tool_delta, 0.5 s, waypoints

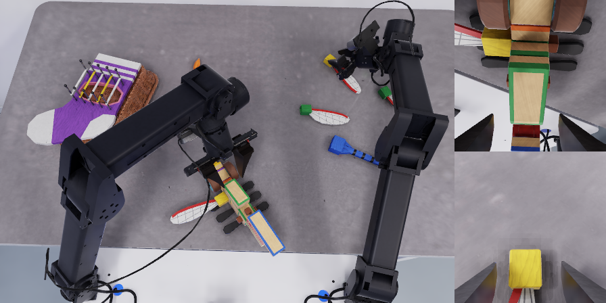R 317 790 634, -53 65 54, 71 -1 70, 45. L 10 702 236, 27 85 -46, 84 3 54, 44. Camera 824, 0 92 39, 100 0 0

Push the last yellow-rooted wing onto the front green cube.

R495498507501499501501 L500500500500500500501
